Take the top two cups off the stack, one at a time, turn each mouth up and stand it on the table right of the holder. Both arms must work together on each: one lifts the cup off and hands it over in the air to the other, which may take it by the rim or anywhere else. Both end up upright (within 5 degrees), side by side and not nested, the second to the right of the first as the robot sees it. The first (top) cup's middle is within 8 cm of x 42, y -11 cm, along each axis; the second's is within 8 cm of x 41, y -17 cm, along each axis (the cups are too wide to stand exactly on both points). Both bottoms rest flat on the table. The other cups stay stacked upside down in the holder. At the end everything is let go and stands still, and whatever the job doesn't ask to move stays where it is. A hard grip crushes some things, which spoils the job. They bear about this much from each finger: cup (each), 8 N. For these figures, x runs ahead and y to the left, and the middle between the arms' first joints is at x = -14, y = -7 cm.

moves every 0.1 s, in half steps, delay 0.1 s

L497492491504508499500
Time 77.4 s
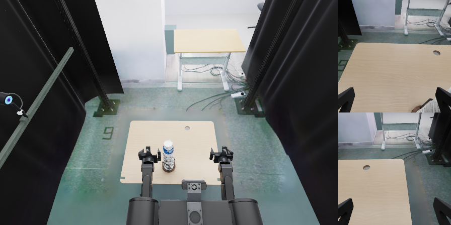C551 R578775397502536593600501498099e587787280 L462778399502539592600498499099e448787282

L496484484509514497500
L490472467513520499500
L496462456516526496500
L516456459518528499500
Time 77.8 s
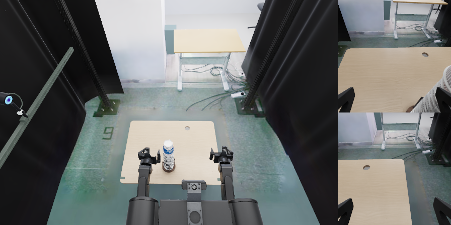C551 R578775397502536593600501498099e587787280 L465773395519531593598494482099e442785279

L529456469518528499500
L547462476518530496500
L544470482517528497500
L530488488509518497500
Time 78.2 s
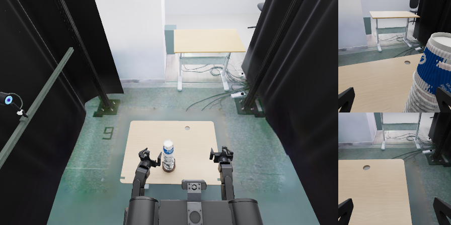C551 R578775397502536593600501498099e587787280 L472765390538518591592496462099e435782276

L526494492506516497500
L530492493509518494500
L530494496509518497500
L518500502504512499500
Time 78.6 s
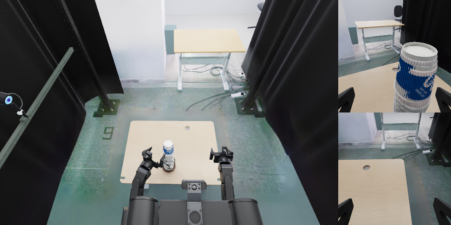C551 R578775397502536593600501498099e587787280 L478762388549511586587497451099e431781276

L514502503504512499500
L513496504509514497500
L511496506507514499500
L510500507506512497500
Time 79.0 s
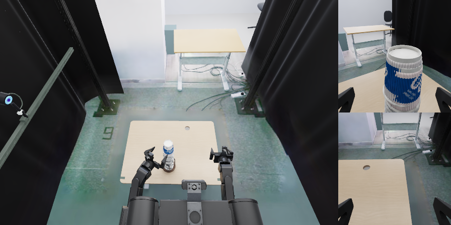C551 R578775397502536593600501498099e587787280 L481761387558506581582498442099e429780278

L507498507504508499500
L506500509504512499500
L508496506509516497500
L498502510506508500500
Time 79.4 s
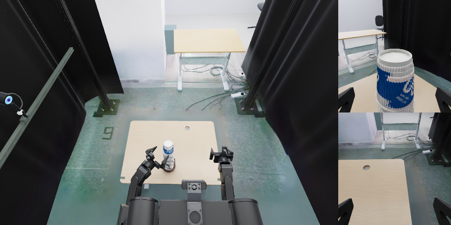C551 R578775397502536593600501498099e587787280 L484760387565501576576501435099e426779280

L497506508
L499504504
L499502504
L499502504
L499502504
L499500504
